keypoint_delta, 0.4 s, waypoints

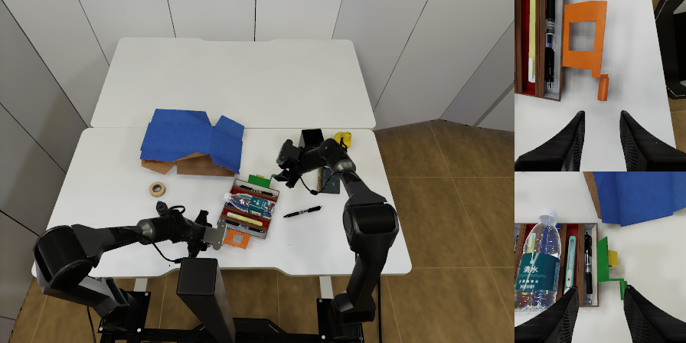R 100 852 549, -58 79 21, 32 -2 95, 39. L -126 928 349, 24 95 21, -19 26 -95, 31. Camera 997, 2 84 54, 100 -3 0

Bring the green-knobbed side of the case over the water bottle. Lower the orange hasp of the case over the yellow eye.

R526535523499497500492500486 L511504498491503493503502499
